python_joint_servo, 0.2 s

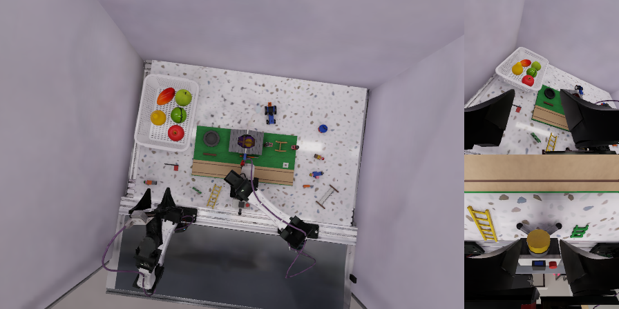R joints 58 108 82 -65 -1 56, 144 -8 72, -3 0 -100, 3 -100 0, 71. L joints -11 10 54 -45 -24 -23, 137 332 336, 98 22 -2, 21 -90 38, 87. Camera 274 52 1429, 4 1 -100, 13 -99 -1
right.servo_j([1.017, 1.876, 1.437, -1.135, -0.024, 0.985])
right.gripper.move(0.071)
left.servo_j([-0.195, 0.171, 0.935, -0.788, -0.416, -0.400])
left.gripper.move(0.087)

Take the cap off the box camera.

right.servo_j([1.015, 1.895, 1.433, -1.110, -0.026, 0.983])
right.gripper.move(0.070)
